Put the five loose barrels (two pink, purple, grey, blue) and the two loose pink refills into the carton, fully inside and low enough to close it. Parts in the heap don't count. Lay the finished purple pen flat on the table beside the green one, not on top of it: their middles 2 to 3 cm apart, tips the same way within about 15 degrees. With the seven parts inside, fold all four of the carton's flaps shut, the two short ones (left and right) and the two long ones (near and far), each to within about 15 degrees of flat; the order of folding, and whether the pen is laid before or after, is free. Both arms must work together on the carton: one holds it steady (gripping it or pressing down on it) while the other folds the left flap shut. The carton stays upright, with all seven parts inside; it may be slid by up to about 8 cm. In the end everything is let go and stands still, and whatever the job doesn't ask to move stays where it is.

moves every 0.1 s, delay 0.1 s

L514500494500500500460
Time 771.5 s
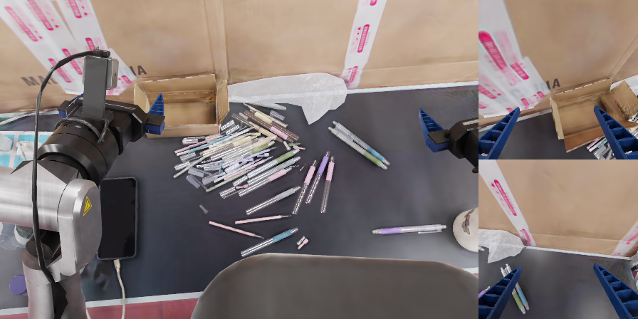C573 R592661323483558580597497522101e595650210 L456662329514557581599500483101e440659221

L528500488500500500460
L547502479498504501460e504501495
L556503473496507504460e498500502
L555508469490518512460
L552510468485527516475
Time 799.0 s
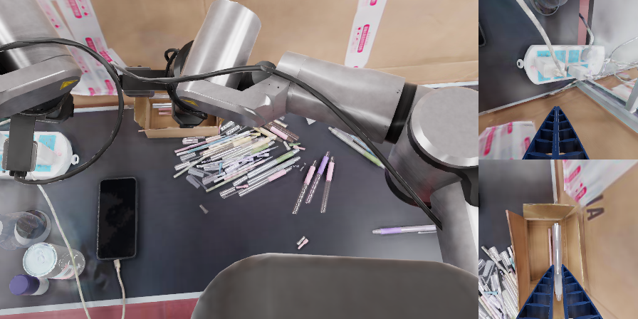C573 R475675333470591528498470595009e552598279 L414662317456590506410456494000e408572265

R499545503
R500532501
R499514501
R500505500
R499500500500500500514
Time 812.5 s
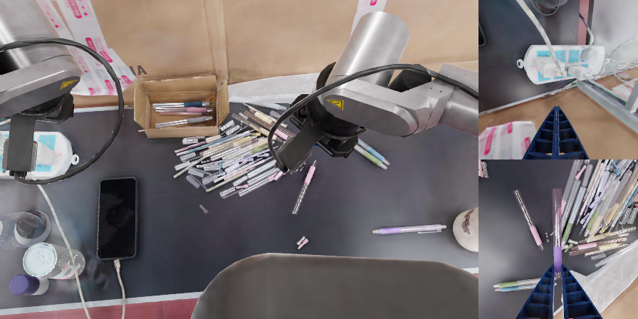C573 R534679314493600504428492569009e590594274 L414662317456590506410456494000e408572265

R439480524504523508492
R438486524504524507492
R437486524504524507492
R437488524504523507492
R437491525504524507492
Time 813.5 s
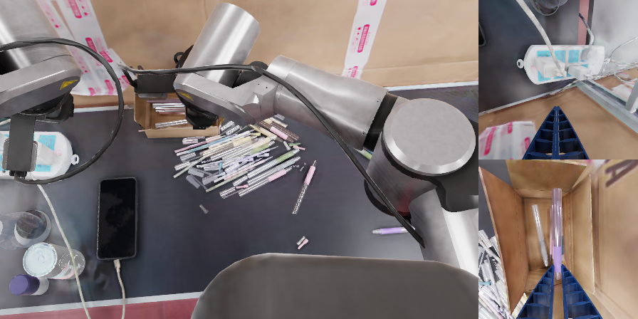C573 R484684334482595525497474597009e547602278 L414662317456590506410456494000e408572265

R501526502
R500511503
R500503501
R500499502500500500514
R500498502500500500507
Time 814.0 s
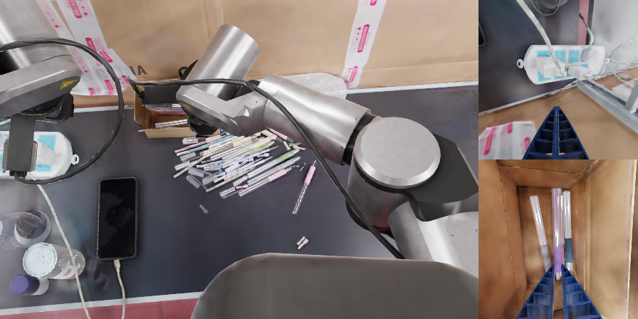C573 R484694334483595524498475597010e543608276 L414662317456590506410456494000e408572265

R500498502500500501505
R499498501
R500498502
R502499502
R502499503
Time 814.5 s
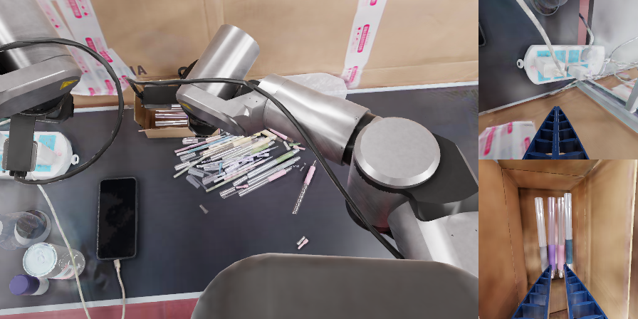C573 R484694334482595524497475597016e543608276 L414662317456590506410456494000e408572265

R501499502
hold
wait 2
R500485498
R500470497
R510454491
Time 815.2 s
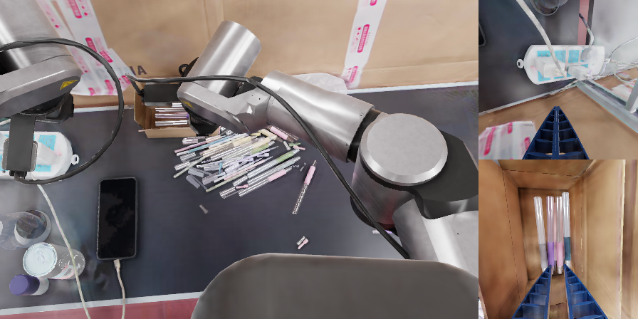C573 R484690334482595524498475597016e546605277 L414662317456590506410456494000e408572265

R521446484499499499500
R541463476498498497500
R552483471497499497500
R562500466496499496500
R562504465496499496500
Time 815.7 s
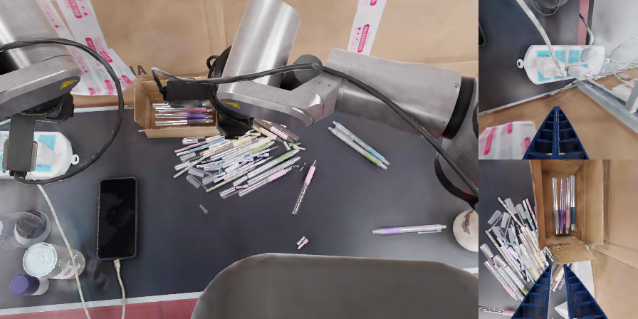C573 R501673323485597521496478598016e569594280 L414662317456590506410456494000e408572265

R562506465496499496500
R562506466495499497500
R563506465495499497500
R563506465495500496500
R562506464495500496500
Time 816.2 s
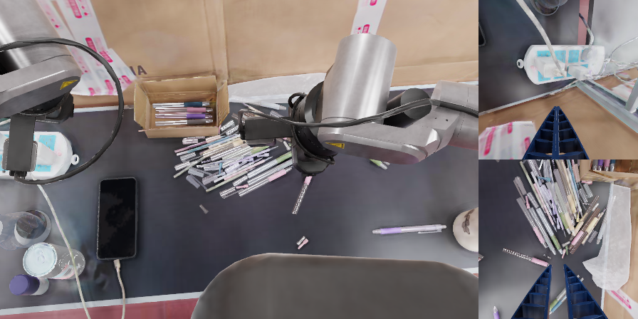C573 R532674307490599514494486599016e596591271 L414662317456590506410456494000e408572265

R562506464495499497500
R562506464495499497500
R562506464496500496500
R561509465496500497500
R561513465495500497500
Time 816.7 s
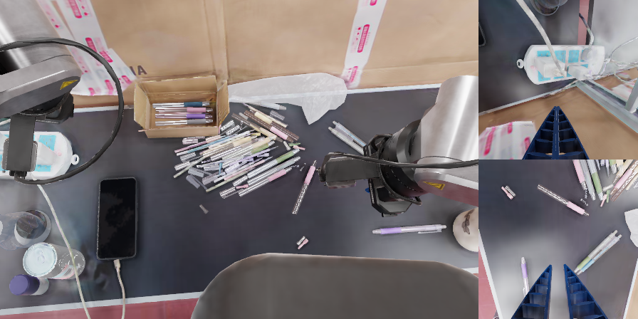C573 R563677290495600507491493599016e617585253 L414662317456590506410456494000e408572265

R556523467495501496500
R550531469495501496500
R536530476496500498500
R526525483497501499500
R513514492
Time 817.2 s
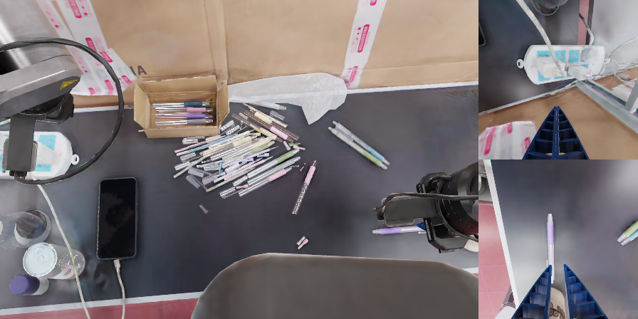C573 R585688277500600501490499599016e625583238 L414662317456590506410456494000e408572265

R506505496
R501501499
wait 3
R496510498
R491520497
R490522496
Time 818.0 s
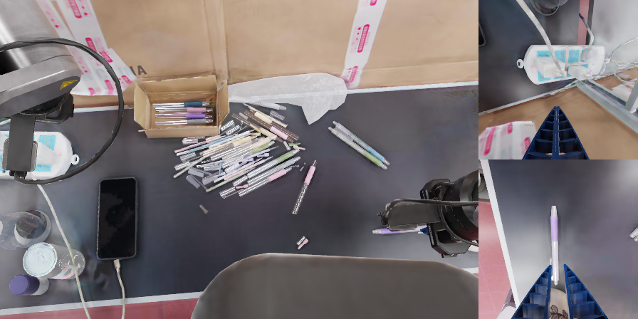C573 R587692276501600501491499600016e626584238 L414662317456590506410456494000e408572265

R495518497
R499512498
R499508498
R498505499
R498503500
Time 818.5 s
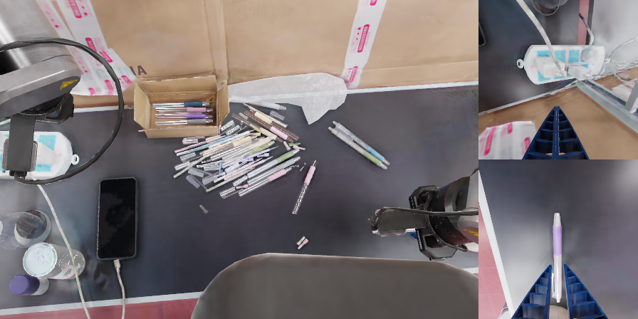C573 R586698275500600500491500600016e625588240 L414662317456590506410456494000e408572265

R498502500500500500484
R498501500500500500484
R498501499500500500492
R498501499499500500492
R498501499499500500492
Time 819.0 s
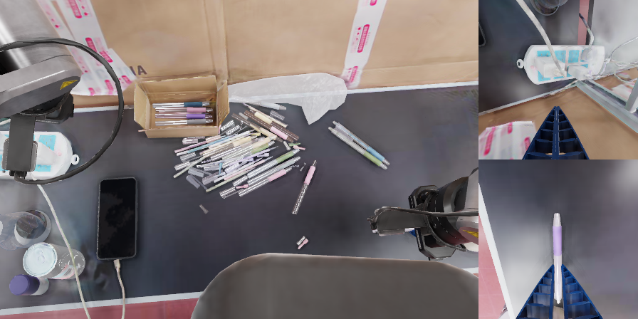C573 R586699275501600500491500600009e625589241 L414662317456590506410456494000e408572265

R498501499
R498501499
R498501499
R498501499
R498501499
R495491504500494500492
R491482509500489500492
R487478517501476501492
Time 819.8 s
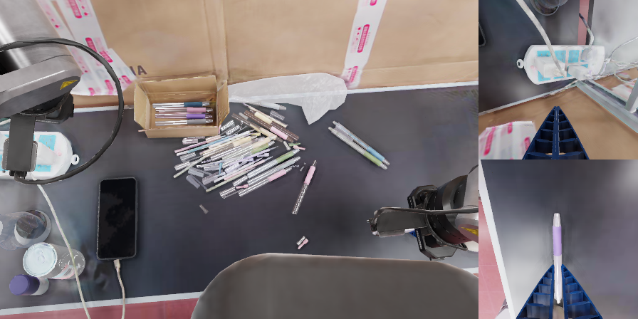C573 R585697275501600499486501599009e624588242 L414662317456590506410456494000e408572265

R487479520501465501492
R486484523501461500492
R485487525501461500492
R483491525501461500492
R483494526501461500492e490510516
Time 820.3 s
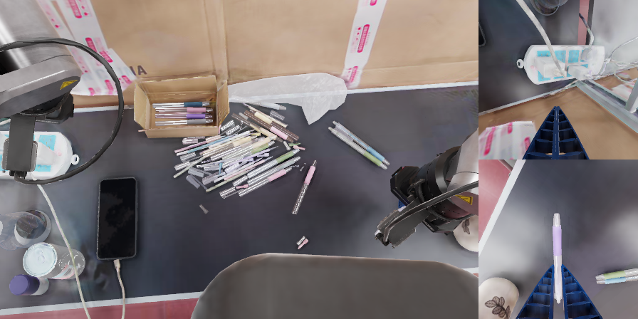C573 R579689285501600500428501570009e621587247 L414662317456590506410456494000e408572265

R483497525500462501492e489512517
R482499524500462501492
R483500524500462500492
R482498525500461500492
R483499525500462500492
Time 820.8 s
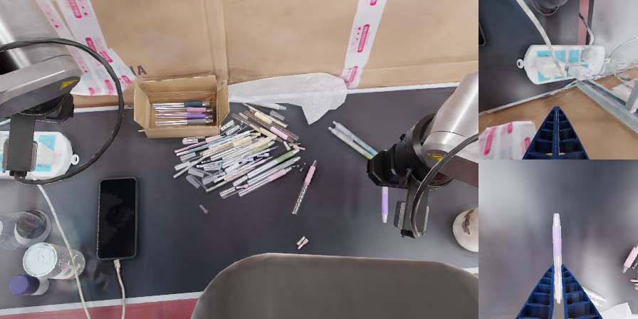C573 R571688297501600500400501504009e615591255 L414662317456590506410456494000e408572265

R483500525501462500492
R483502524501461500492
R484503524500461500492
R485505522500464500492
R486507521500466500492
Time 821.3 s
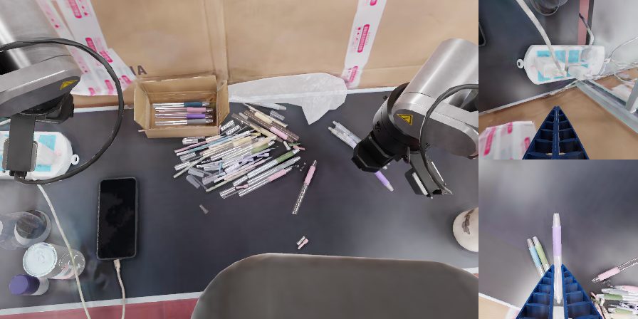C573 R563689309500600501423501436009e607594264 L414662317456590506410456494000e408572265

R491505511500481500492
R496501504500496500492
hold
R498500501
R498500501
hold
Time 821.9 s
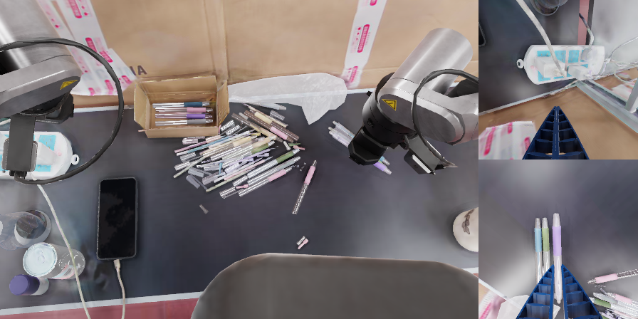C573 R561691312500600501440500420009e602596267 L414662317456590506410456494000e408572265

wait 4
R497508500500503500492
R493516499500506500492
R495518498499504500492
R499515498
R501511500
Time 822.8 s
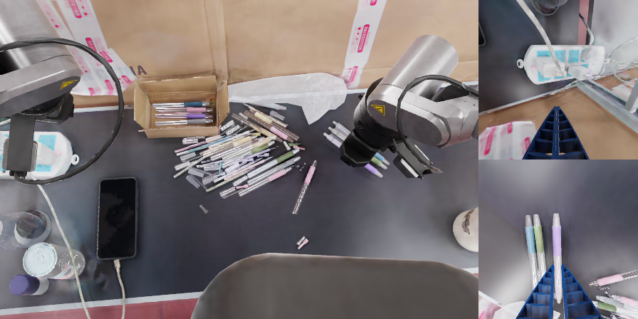C573 R559696313500600500436500423009e600598268 L414662317456590506410456494000e408572265

R501508499
R501504499
R500502499
R500502499500500500514
R500501499500500500507
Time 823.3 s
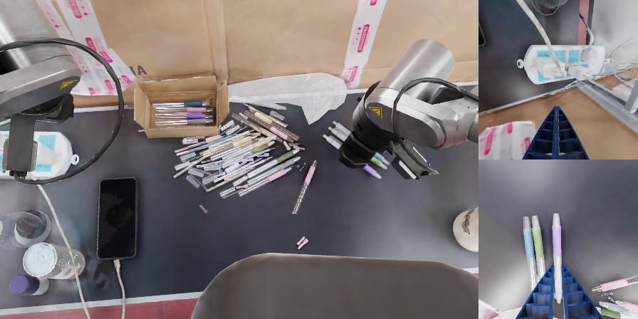C573 R559698313500600500436500423010e600600269 L414662317456590506410456494000e408572265

hold
hold
hold
hold
R498488499500503500500
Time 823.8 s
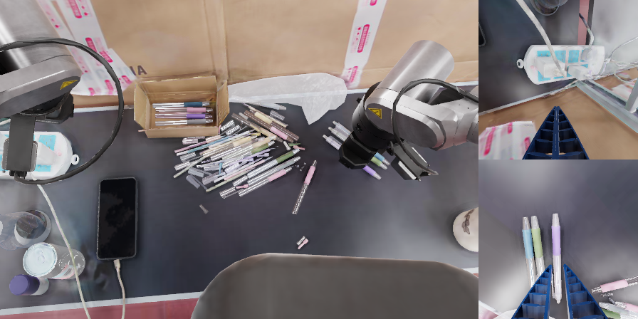C573 R559698312500600500436500423016e600599268 L414662317456590506410456494000e408572265

R496475497501505500500
R490469496501519500500
R486473492501532500500
R480481488501535500500
R479486487501535500500
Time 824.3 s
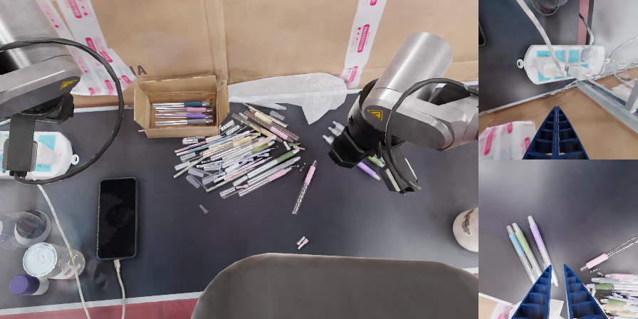C573 R554689308500600500413500451016e601595268 L414662317456590506410456494000e408572265

R476491485501535500500
R473495484501534501500
R473500483500534501500
R474504483500534500500
R476510485500527500500e484503509
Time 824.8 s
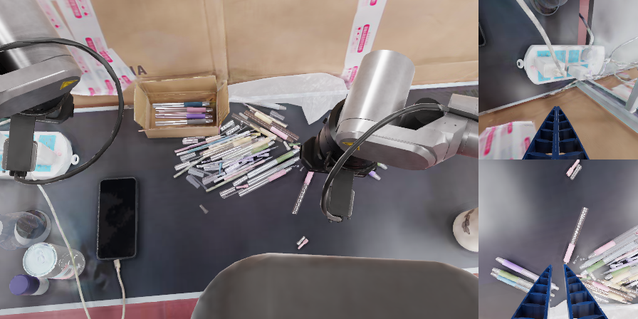C573 R542686300500600500401500517016e598595270 L414662317456590506410456494000e408572265

R480514485500520500500e485503508
R490508493500510500500
R495502498
hold
hold
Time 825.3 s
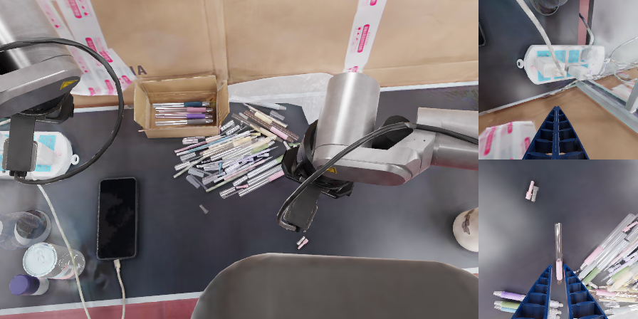C573 R536690296500600500409500541016e593597273 L414662317456590506410456494000e408572265

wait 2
R499509500
R499518500
R501521498
R502518499
R501512499
R501509499
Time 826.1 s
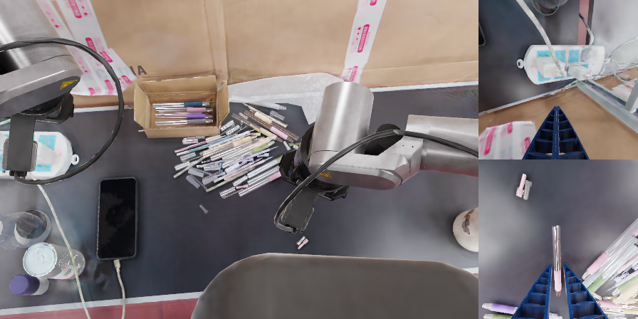C573 R536697296500600500409500540016e592601273 L414662317456590506410456494000e408572265

R501504499
R501502499
R501501499500500499484
R501501499500500499484
R501501500500500500491
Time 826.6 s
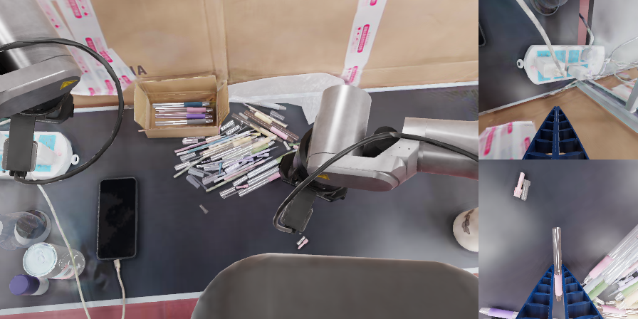C573 R536699296500600500409500541009e591602273 L414662317456590506410456494000e408572265

R501501500500500500492
R501501499500500500492e499496501
Re499496501
hold
hold
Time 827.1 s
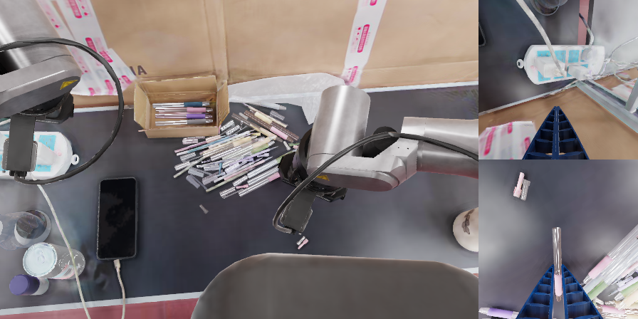C573 R536699296500600500408500540009e591600273 L414662317456590506410456494000e408572265

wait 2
R497488502500503501492
R493474505501505502492
R482456515503514505492
R474447520504521508492
R462452527506523510492
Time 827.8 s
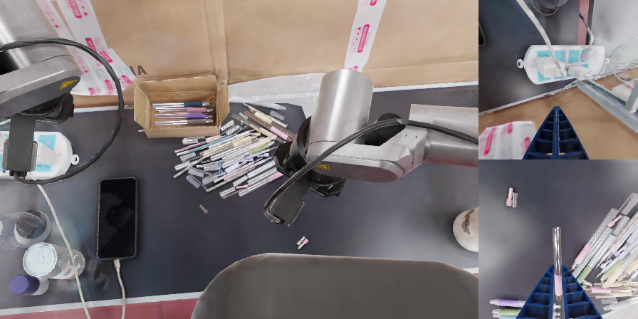C573 R531688298496600501416495554009e590596274 L414662317456590506410456494000e408572265

R455460531506524510492
R446474534505524510492
R443482536505524510492
R442488535505523510492
R442488535505523510492
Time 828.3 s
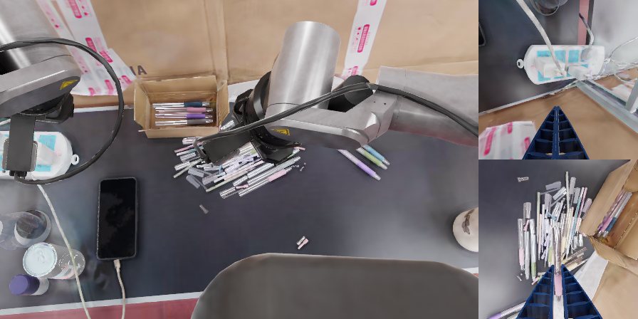C573 R506673314482597515450478584009e578593279 L414662317456590506410456494000e408572265

R442489535504524509492
R442488535504524509492
R447506532504521509492
R454524530504519508492
R475542518502511504492
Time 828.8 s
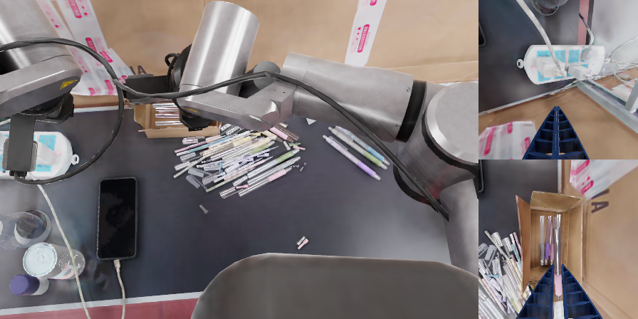C573 R479672332476592532493466594009e554597280 L414662317456590506410456494000e408572265

R491548507500503501492
R501541503
R501529501
R500514500
R501505499
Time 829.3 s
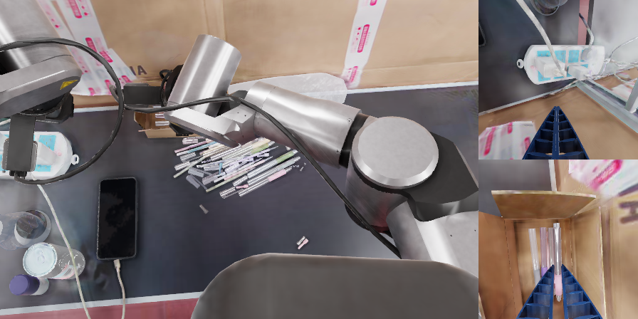C573 R474690336476591534500465594009e542607276 L414662317456590506410456494000e408572265

R500500500500500500514
R500500500500500500507
hold
hold
hold
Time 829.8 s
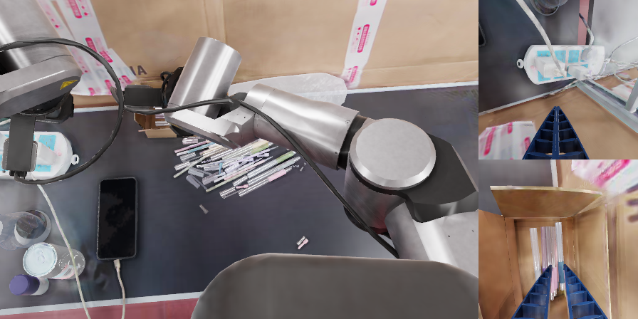C573 R474690336476591534500465594016e542607276 L414662317456590506410456494000e408572265

hold
R500487499
R500474497
R503461497502495497500
R506457495503490494500
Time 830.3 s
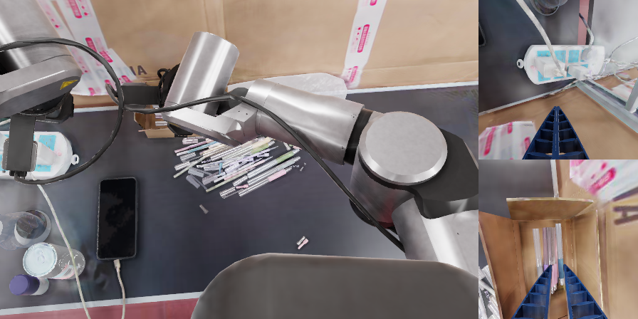C573 R474685334477591533498466594016e544604277 L414662317456590506410456494000e408572265

R508466496504480490500
R511477497506473485500
R515485496506472483500
R515488495506471483500
R517491496506471483537
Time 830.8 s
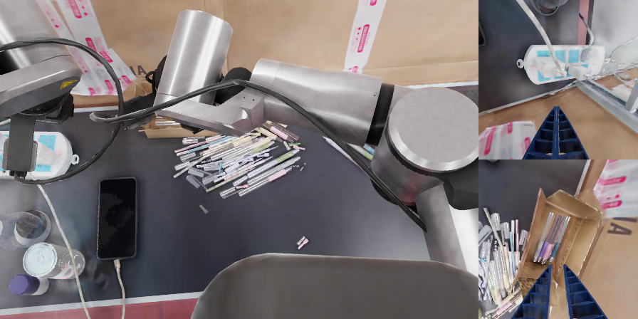C573 R479672331485593532452464580016e548595279 L414662317456590506410456494000e408572265

R518493495506471483537
R519495495505471483524
R520496495505470483506
R520497495506471483500
R520497495506471483500
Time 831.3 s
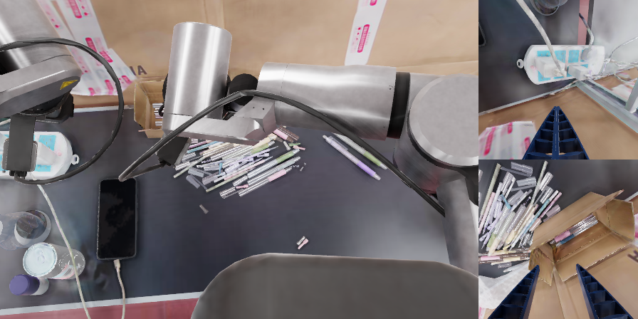C573 R488670327495593536409480538052e551589280 L414662317456590506410456494000e408572265

R518500495506470483500
R518503497506471483500
R511502498504484490500
R505499500502496497500
R501498502
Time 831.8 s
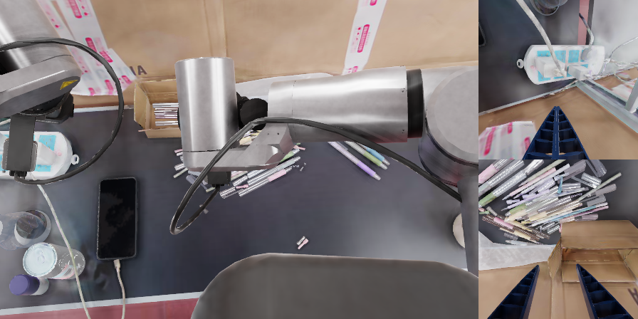C573 R494671325500591542400502496052e555586280 L414662317456590506410456494000e408572265

R502499502
R502498502
R502498502
R501499502
hold
hold
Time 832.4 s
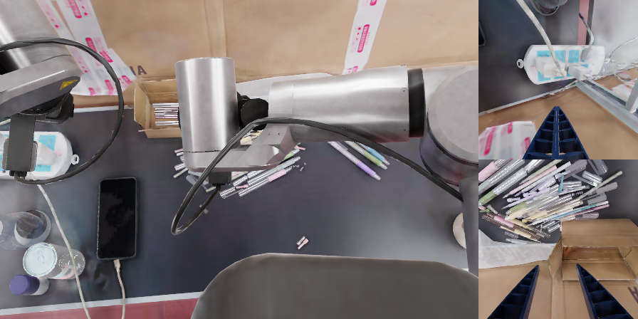C573 R495671325501590543400503496052e554586280 L414662317456590506410456494000e408572265

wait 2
R500511505
R500522509
R498534510499501500500
R495538511499502500500
R494534508
R494529505
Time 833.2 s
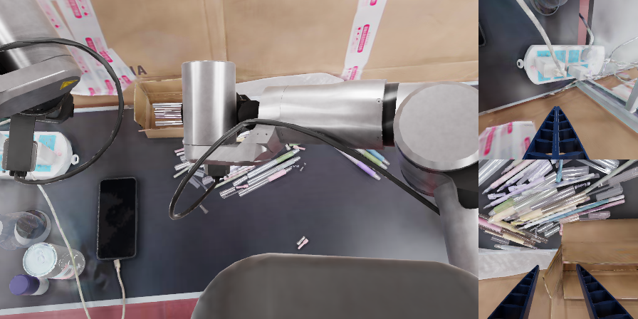C573 R494683331501590543400502498052e551593280 L414662317456590506410456494000e408572265

R496517502499500500460
R498507499499500500460
R498502498499500500461
R498502497499500500480
R498502497
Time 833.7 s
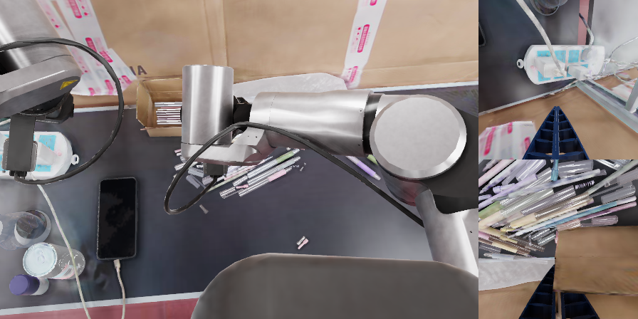C573 R493688333502590543400503499005e548598279 L414662317456590506410456494000e408572265

R497501497
R498501497
R498501498
R499501498
R499501499
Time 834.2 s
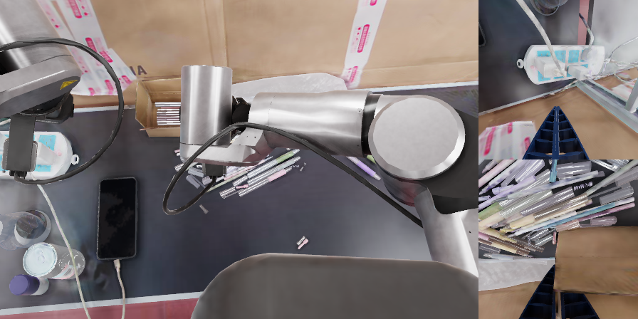C573 R493688333502590543400503499004e548598279 L414662317456590506410456494000e408572265

hold
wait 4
R498501498500497500497 L513505502502499495500
R497501498500494500497 L526510504504498490500
R496501498500490500497 L544518505507497484500
R498501499500489500497 L555523506508495480500
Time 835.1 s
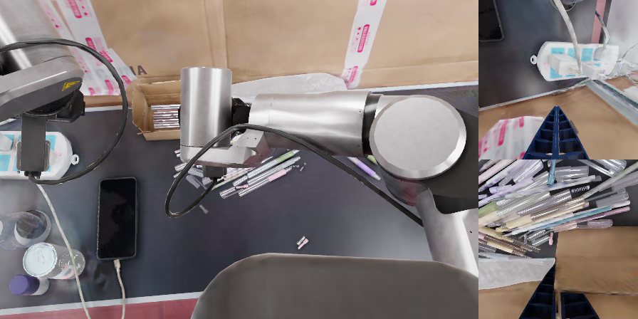C573 R491688332499590543400503492004e548598279 L421665318465593509406466490000e408573265

R499501500500490500497 L557524506507496479500
R500501500500492500497 L555523506507496479500
R502501501500496499497 L543518504506497484500
R504501501 L530513502504498489500
R504501501 L516507501502499495500
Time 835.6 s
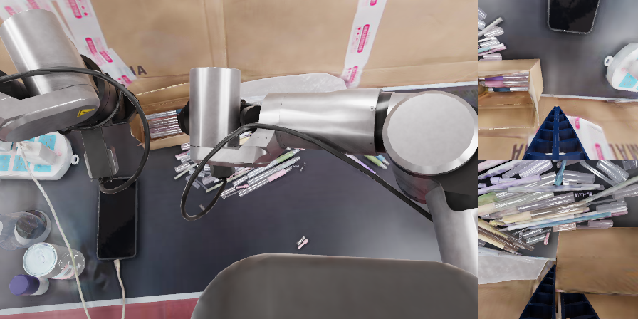C573 R489688332493590542402502479004e551597280 L447675322496598521402500480000e407577266

R504501501 L505503499
R504501501 Le498505499
R504501501 Le497504498
R504501501
R504501501
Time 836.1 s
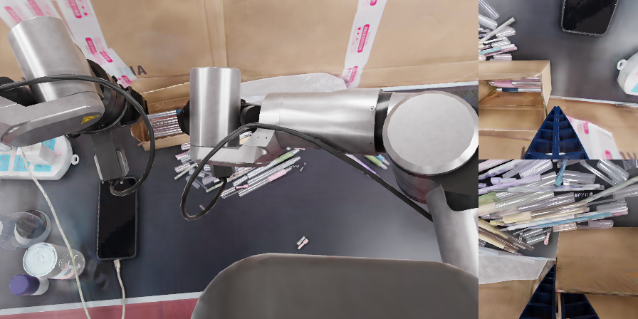C573 R489688332493590542402502479004e551597280 L449676322499598522402503480000e407579266

R504501501
R504501501
R504501501 L504500499501501496500
R504501501 L508502498501502492500
R504501501 L513504500501501490500
R504501501 L516505502502501491500
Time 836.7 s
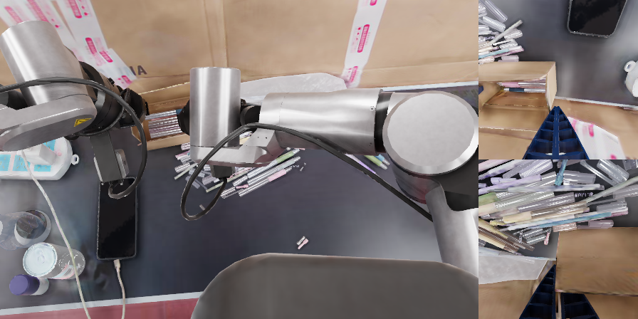C573 R489688332493590542402502479004e551597280 L452676322506597523402511482000e405580264

R504501501 L516507503502501491500
R504501501 L515509502501501491500
R504501501 L512512502501501491500
R504501501 L510514502501501491500
R504501501 L506514501501500494500
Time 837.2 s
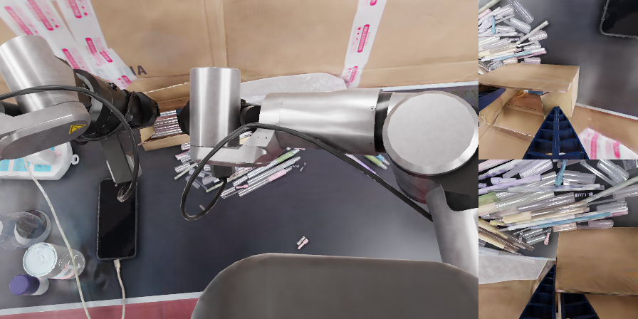C573 R489688332493590542402502479004e551597280 L460680323523594526405527485000e403583263

R504501501 L502512501
R504501501 L501509500
R504501501 L500506499
R504501501 L500503499
R504501501 L500502500
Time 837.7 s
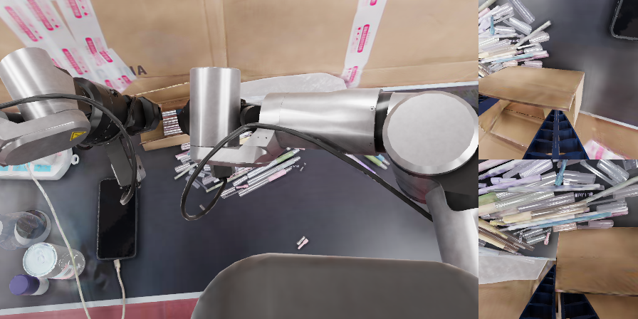C573 R489688332493590542402502479004e551597280 L461684323526593526406531485000e403586263

R504501501 L500502500
R504501501 L500502499
R504501501
R504501501
R504501501
R504501501
R504501501
R504501501
R504501501
R504501501500500499527
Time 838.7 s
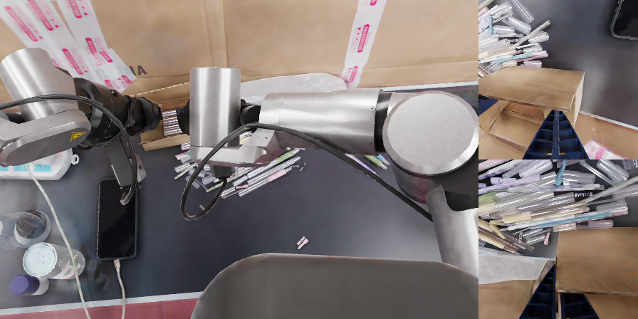C573 R489688332493590542402502479004e551597280 L461684324526593527406531485000e403586263

R504501501500500499527
R503500502500500500519
R501498502
R501498502
hold
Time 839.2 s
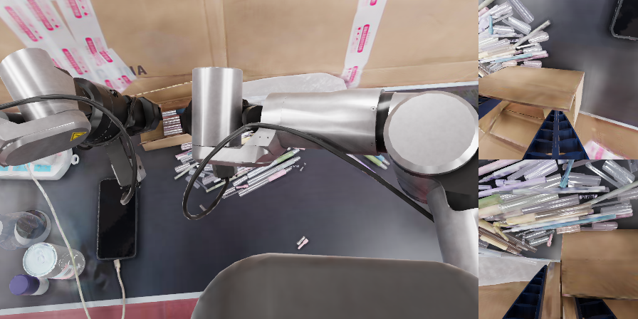C573 R491689332494591542402503479029e551597280 L461684324526593527406531485000e403586263

hold
R498487499
R496475498
R494469498
R493470497
R491481495498499506500
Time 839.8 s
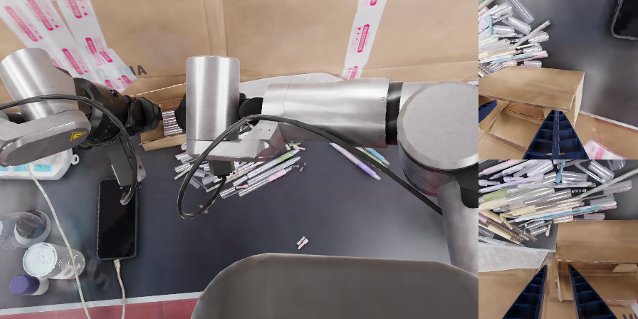C573 R489680330493591541402503479029e553593280 L461684324526593527406531485000e403586263

R488491494495498511500
R491502492493498513500
R490506490492498514500
R492511490492498513500
R493512492492499513500
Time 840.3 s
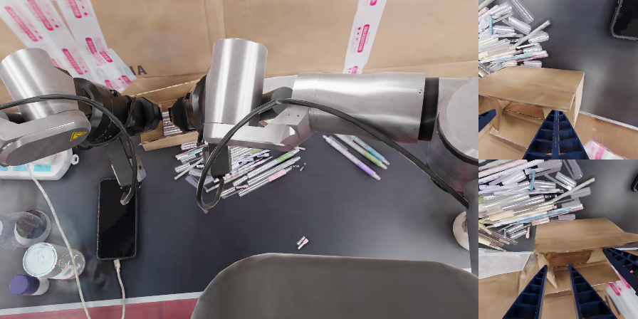C573 R483678327474591532405481475029e560593281 L461684324526593527406531485000e403586263

R496513493495500508500e512520498
R499512497e504515498
R499509497
R498506498
R498504499
